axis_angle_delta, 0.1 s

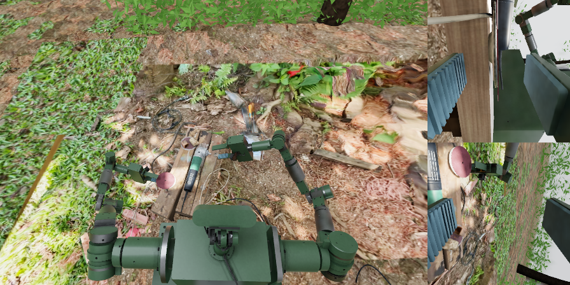R 472 6 283, 8 91 -42, 4 42 91, 70. L 462 342 8, -26 -97 1, 0 1 100, 46. Camera -158 40 1267, 57 -1 -82, 1 -100 2

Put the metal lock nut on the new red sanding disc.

right position: -0.1 0.2 -0.4; rotation: -0.02 -0.89 0.46 0.2
left position: 0.2 0.9 0.9; rotation: 0.37 0.53 -0.77 0.1; gripper: 4.6
